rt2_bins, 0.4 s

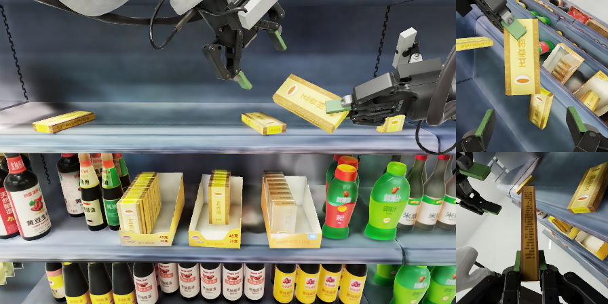R 404 -157 408, 24 94 -23, 68 -34 -66, 18. L 438 -36 475, 36 -56 -75, -39 64 -66, 86. Camera -74 27 520, 93 1 -37, 1 -100 0

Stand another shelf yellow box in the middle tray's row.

0 128 134 129 132 129 133 248 132 133 136 124 132 122 0
